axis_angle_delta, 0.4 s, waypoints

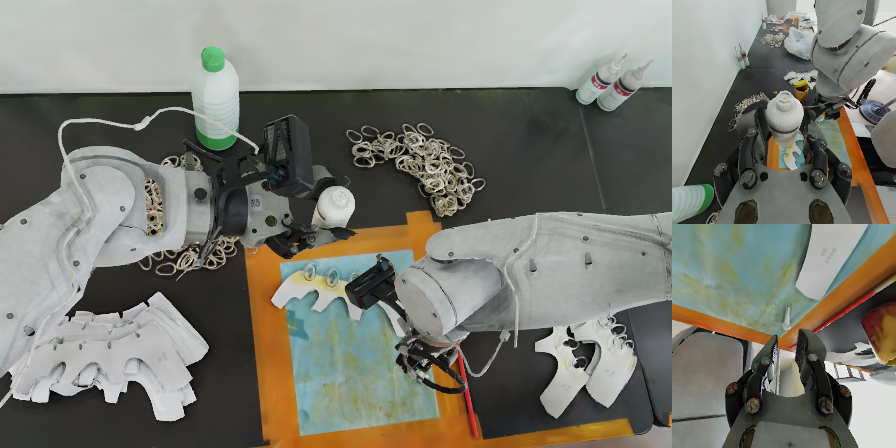R 247 -60 56, -20 -12 -97, 57 -82 -1, 25. L 387 84 264, 9 -97 -24, -100 -10 0, 42. Camera 149 193 885, 33 -16 -93, -4 -99 15

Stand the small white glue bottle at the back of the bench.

right position: -0.1 -0.1 -4.5; rotation: -0.27 0.15 -0.95 3.4; gripper: 2.6
left rotation: -0.56 0.81 0.19 0.1; gripper: 2.2
